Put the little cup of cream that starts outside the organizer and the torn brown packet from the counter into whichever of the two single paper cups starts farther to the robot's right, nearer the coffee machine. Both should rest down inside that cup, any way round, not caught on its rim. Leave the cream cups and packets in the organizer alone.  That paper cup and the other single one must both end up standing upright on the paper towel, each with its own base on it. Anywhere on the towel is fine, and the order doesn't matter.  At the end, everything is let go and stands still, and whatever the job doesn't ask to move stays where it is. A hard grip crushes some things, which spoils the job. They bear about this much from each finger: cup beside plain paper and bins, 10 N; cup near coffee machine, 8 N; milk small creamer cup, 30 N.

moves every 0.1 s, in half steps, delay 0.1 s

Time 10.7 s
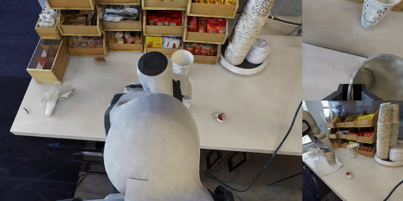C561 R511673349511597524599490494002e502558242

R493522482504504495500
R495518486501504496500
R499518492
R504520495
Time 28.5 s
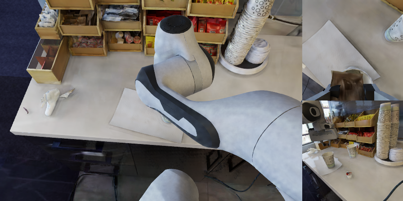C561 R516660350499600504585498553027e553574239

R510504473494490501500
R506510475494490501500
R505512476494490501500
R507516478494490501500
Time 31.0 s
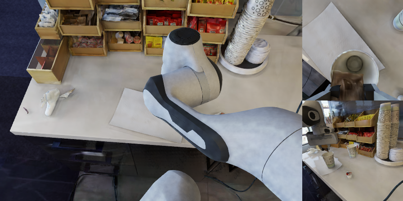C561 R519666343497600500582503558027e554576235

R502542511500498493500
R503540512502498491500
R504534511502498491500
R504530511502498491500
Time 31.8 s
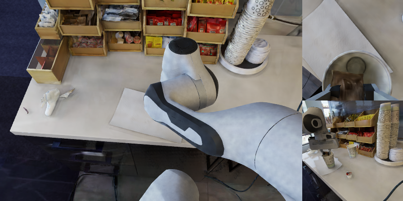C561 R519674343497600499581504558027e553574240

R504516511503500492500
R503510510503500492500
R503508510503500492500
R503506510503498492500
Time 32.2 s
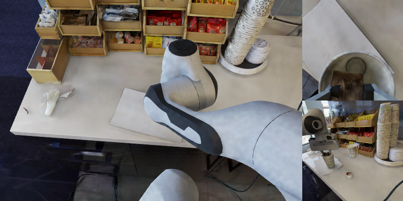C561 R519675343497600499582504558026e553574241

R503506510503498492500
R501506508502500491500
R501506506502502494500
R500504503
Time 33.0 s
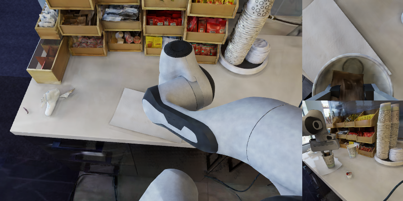C561 R519677345501600500581499558026e551572243

R500498500499500502514
R500498500499500502511
R500498500499500502508
hold
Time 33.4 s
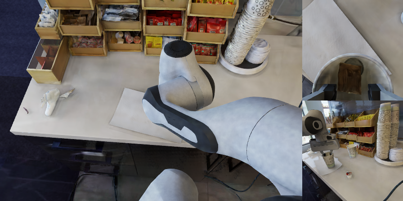C561 R519677345501600500581499558039e551572243

hold
hold
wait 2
R500476500
R498454499
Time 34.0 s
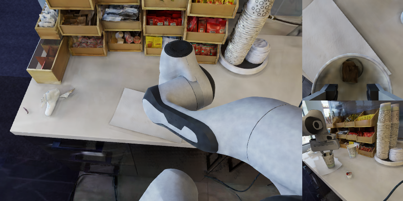C561 R519676345501600500582499558036e552573242

R525442496499494502500
R552440494499490502500
R580458490500486503500
R595474486500482503500
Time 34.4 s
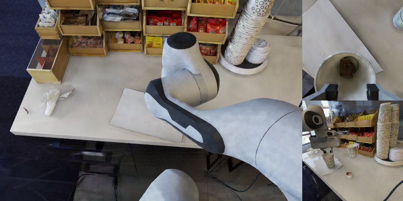C561 R524669346502600499580499560036e554575239

R595488486500482503500
R597500487500480503500
R597508490500480500500
R597510490500480500500
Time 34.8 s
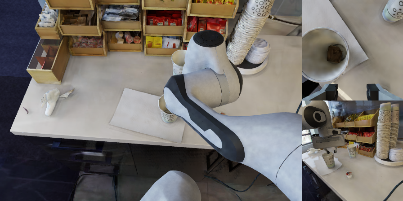C561 R538669344500600499576500565036e556578233

R599514491501480498500
R599518491501480498500
R592518491501480498500
R589522491501480498500
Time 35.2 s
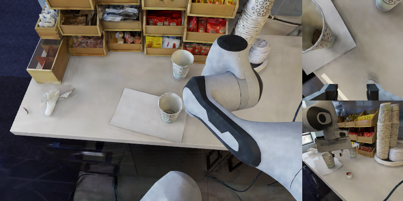C561 R552672344500600499571501571036e558581231

R584524495501480498500
R570520497503482500500
R557522500503484500500
R545522503503486500500
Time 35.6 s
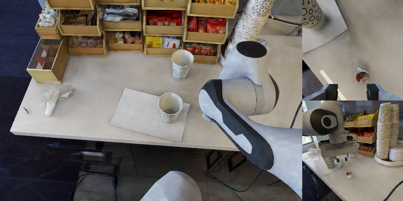C561 R564676342500600498566501575036e560583231

R535522506503486500500
R530518507504488498500
R521510508506490499500
R517510508506490499500
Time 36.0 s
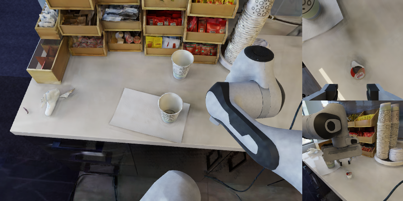C561 R568679342500600498564502577036e562584232

R514512505506490499500
R512514507504492498500
R512516507504492498500
R512516507506492499500
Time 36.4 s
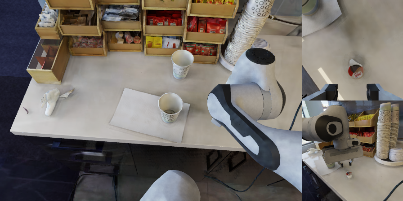C561 R569681342500600498562502578036e563584232

R512512507506492499500
R511506506504492501500
R508500506503492500500
R505498506504494498500
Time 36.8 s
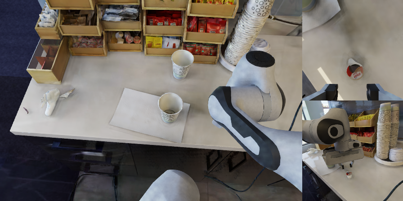C561 R570683342500600498561502579036e563585233

R504496505504494498500
R504498505504494498500
R505498504
R503498502
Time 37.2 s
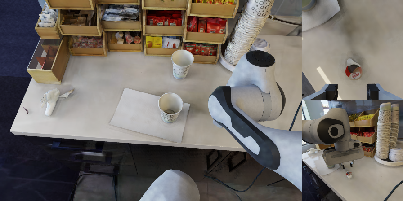C561 R570683342501600499560500580036e563585233

hold
hold
hold
hold
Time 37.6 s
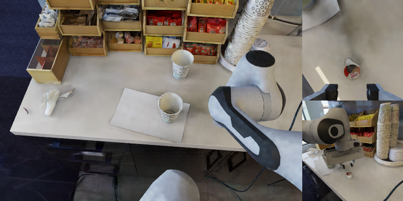C561 R571683343501600500559500581036e563585233

R496518502502492501518
R492536507502484501518
R490536507499484502511
R485542506499488502500
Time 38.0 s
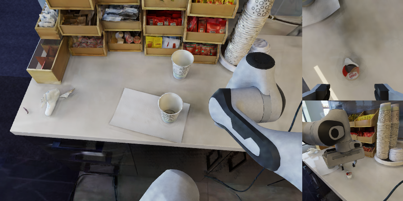C561 R571686343501600500555499584055e564586234

R487538508499492502500
R491536506500494500500
R494534505499494502500
R494528505
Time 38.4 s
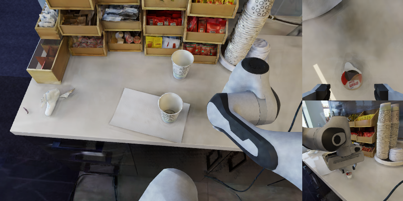C561 R570691343501600500552500586055e566587237

R494524505
R495520506
R498520506
R498520506
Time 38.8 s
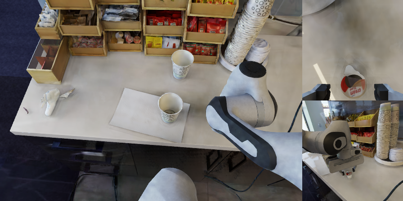C561 R570695343500600500550500587055e567588238

R500514507
R498508509
R498504509
R497502508
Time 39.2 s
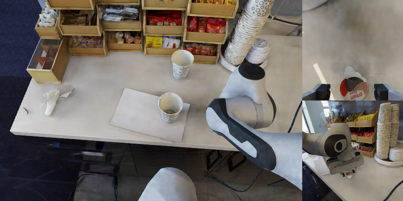C561 R570696343500600500550500587055e568589239

R497502508
R498502506
R498502506
R499500504
hold
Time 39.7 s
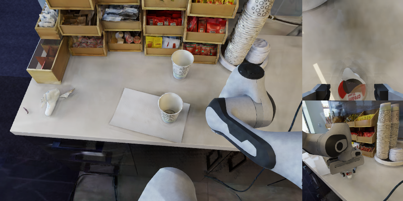C561 R570697344500600500549500587055e568589239

hold
hold
hold
R498500499500500500471
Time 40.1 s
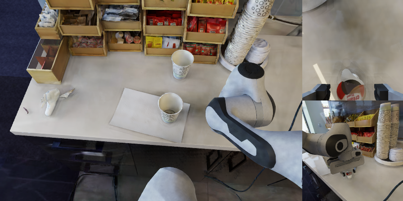C561 R570697344500600500550500586055e568589240

R498500499500500500471
R498500499500500500486
R498502499500500500507
R498502496
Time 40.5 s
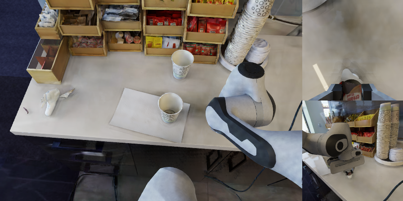C561 R570696344500600500551500586025e568589240

R498502496
R498502496
hold
R498476496
R497452498
R490416497500506500500
R482386494497514500500
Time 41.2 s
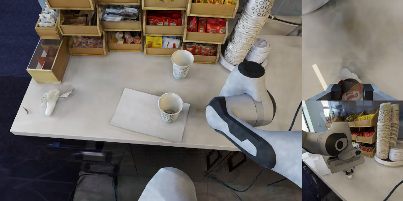C561 R570693345500600501551499586025e567588238

R454370488497520500500
R429366485496526499500
R399382482494528498500
R377400481491530498500
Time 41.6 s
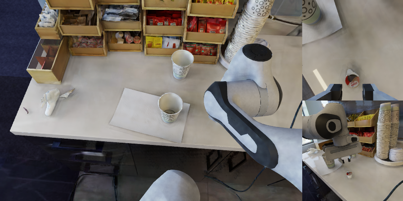C561 R562673346499600504561497580025e561584232

R379428482490526497500
R386450482491524498500
R398464484491522498500
R428480484491516498500
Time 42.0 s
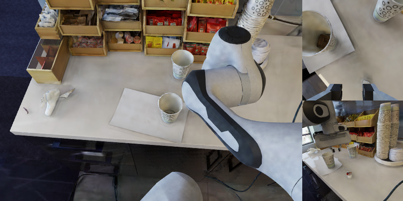C561 R544662346500600503570497572025e556580229

R429484485492516501500
R426488485492516501500
R424488486492516501500
R424494488493514500500
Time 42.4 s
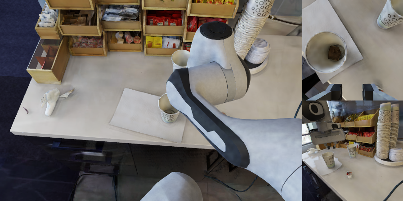C561 R534660345500600503575498566025e555578229

R431500489491512498500
R439506492491510498500
R448508493493508500500
R461506496493506500500
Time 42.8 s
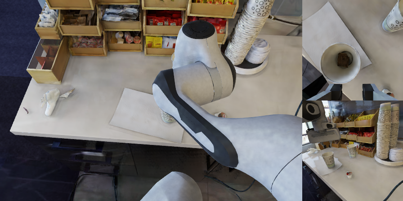C561 R526659344500600502578498562025e554577230

R470510497494506501500
R474514498494506501500
R474516498494506501500
R471518499494506501500
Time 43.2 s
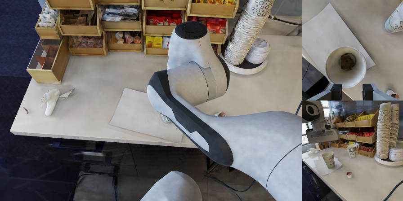C561 R523660344500600502580499560025e553577232

R471520499496504499500
R473520500496504499500
R480516500
R486512499
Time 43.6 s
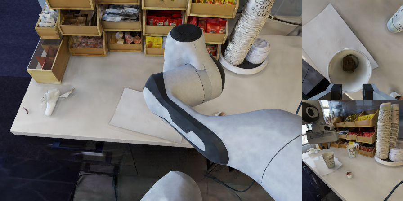C561 R521662344501600502581498559025e553576233

R488508499
R490506500
R490506500
R490506500
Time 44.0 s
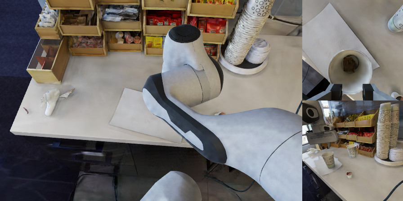C561 R521662344501600502581499559025e552575233

R490506500
R493504500
R494502501
hold
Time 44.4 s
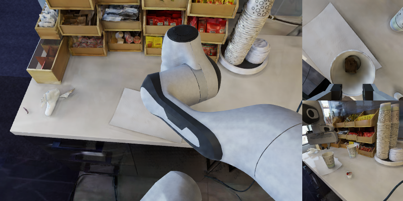C561 R519663344501600500582499558025e551574235

hold
R503496500
R503496500
R503496500
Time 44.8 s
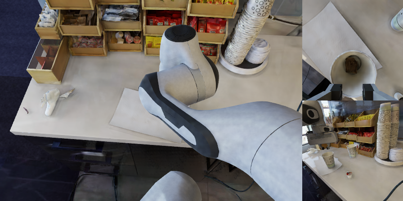C561 R519663344501600500581499558025e550573235

R503496500
R503496500
R503496500
R503496500
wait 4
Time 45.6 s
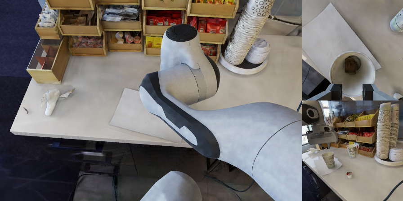C561 R519663344501600500581499558025e550573235

hold
hold
hold
R524508498497492500529
R547512497499486502529
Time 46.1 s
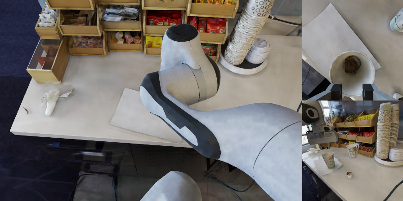C561 R520663344501600500581500559036e550574234

R574518498500478500518
R594520500501474498500
R586516502501476498500
R585518503501474498500
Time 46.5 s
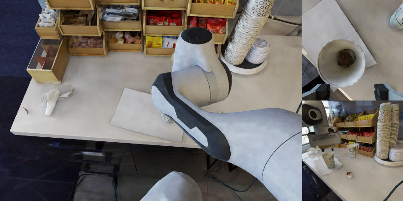C561 R531666343499600499574502567054e552575233

R586520504502472497500
R594524505502468497500
R574518505502476497500
R574522505502476497500
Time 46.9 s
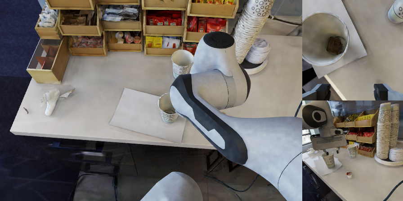C561 R543669343499600499564502577054e554577231

R578524506502474497500
R588530506504470495500
R567522507502476497500
R566528512502476497500
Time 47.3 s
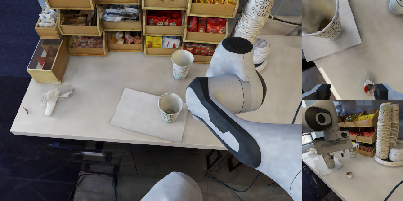C561 R555672341499600498555502584054e557580230

R564530515504474498500
R564532515504474495500
R560534517505476496500
R551534518505480496500
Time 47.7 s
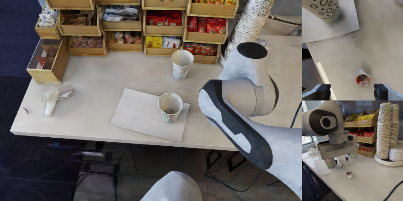C561 R564676341499600498545502589054e559582231

R541532518504482498500
R534528518504484498500
R524520518505488496500
R517520518505490496500
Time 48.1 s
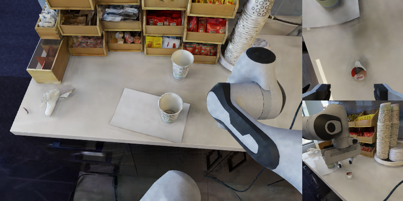C561 R569680341499600498538503592054e561583232

R512520517505490496500
R512524517505490496500
R512524517505492496500
R512524517505492496500
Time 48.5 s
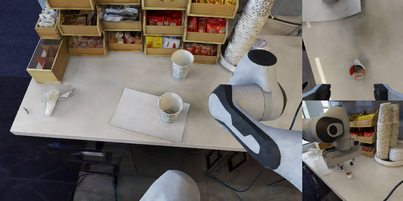C561 R570683341499600498535503594054e563584233

R511522518505492496500
R510516517505494496500
R507512518505496496500
R505508516505496496500
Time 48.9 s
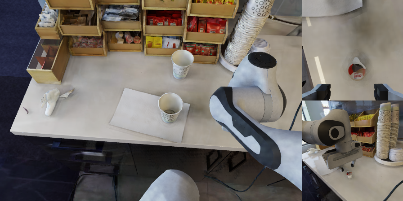C561 R571685341499600498533503594054e563585234

R505506516505496496500
R504506515505496496500
R504506515505498496500
R502506514
